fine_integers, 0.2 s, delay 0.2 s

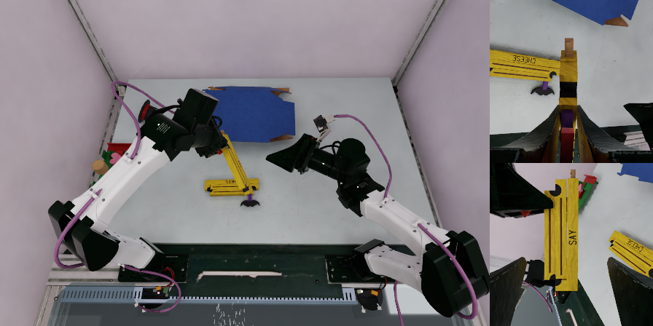R 252 -53 242, 51 86 -4, 48 -32 -82, 82. L 283 92 248, 56 -26 -79, 25 -85 46, 16. Camera -163 11 941, 49 3 -87, 0 -100 -3
25164,-5320,24220,-16856,-667,-8713,8211,28303,9179,24806,25961,5290,7408,1594

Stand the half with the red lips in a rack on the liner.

24936,-4860,22297,-17484,-1043,-8285,8260,28734,13582,29516,26475,4492,8155,0
